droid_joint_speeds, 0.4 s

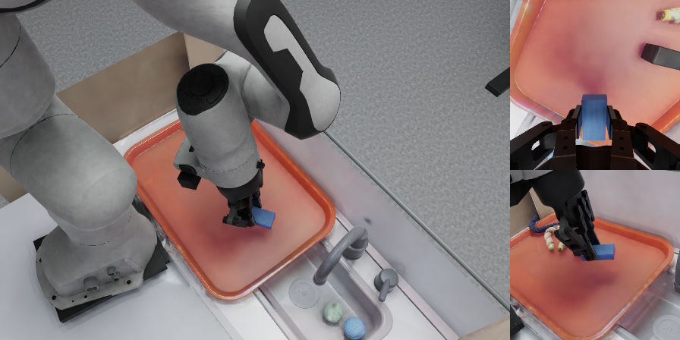R joints 20 -3 -24 -161 148 196 30, 239 -93 94, 13 -13 -98, 75 66 1, 27. Camera 74 -398 845, 25 43 -87, 87 -49 0

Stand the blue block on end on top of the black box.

[-0.01, 0.00, 0.01, 0.00, 0.00, 0.00, 0.00, 0.99]
